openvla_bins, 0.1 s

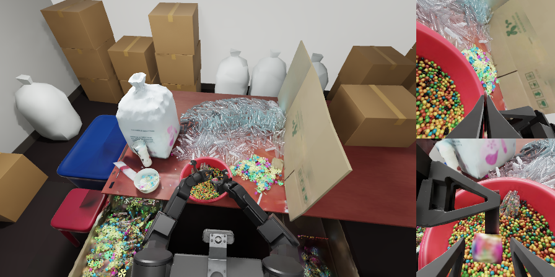R 43 246 1154, -65 -20 74, 75 -32 57, 52. L 17 200 1168, 78 -25 58, 51 -28 -81, 3. Camera 1206, 0 -68 -74

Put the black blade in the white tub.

128 128 128 128 128 128 143 128 128 128 128 128 128 0
